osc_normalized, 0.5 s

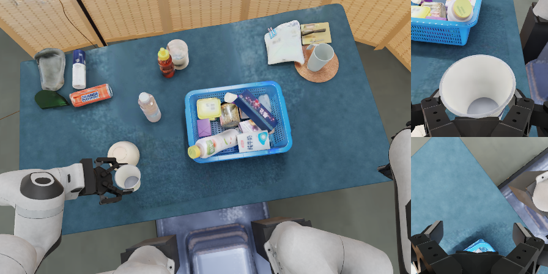R 213 -441 369, 1 0 -100, -76 65 -1, 85. L 288 249 161, 3 -77 -64, -100 -7 4, 68. Camera 152 25 1044, 25 -4 -97, -16 -99 0

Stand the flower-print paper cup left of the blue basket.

[0.000, 0.000, 0.000, 0.000, 0.000, 0.000, -1.00, -0.147, 0.277, -0.228, -0.143, -0.052, -0.160, -0.60]
